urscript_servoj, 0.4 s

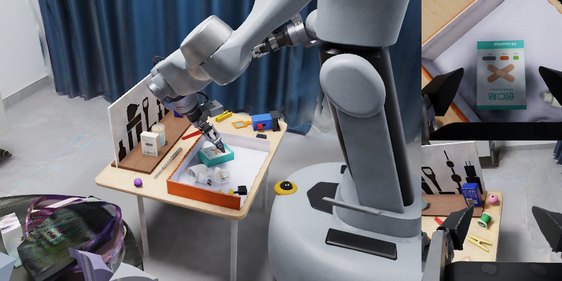R joints -63 17 -35 107 61 31 29, 387 -310 211, 88 14 -46, 11 -99 -10, 73. L joints 18 -65 53 -65 5 -12 62, 351 30 52, -32 -38 -87, -76 65 0, 91. Camera -54 1102 756, 32 -80 -51, -93 -36 -1
servoj([-1.0954, 0.2897, -0.6145, 1.8729, 1.0629, 0.5397, 0.5108]) # right
rq_move(66) # right
servoj([0.3075, -1.1322, 0.9220, -1.1259, 0.0956, -0.2159, 1.0846]) # left
rq_move(20) # left

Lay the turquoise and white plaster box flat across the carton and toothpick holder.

rq_move(64) # right
servoj([0.3315, -1.1696, 0.9350, -1.0713, 0.1137, -0.2330, 1.0528]) # left
rq_move(19) # left
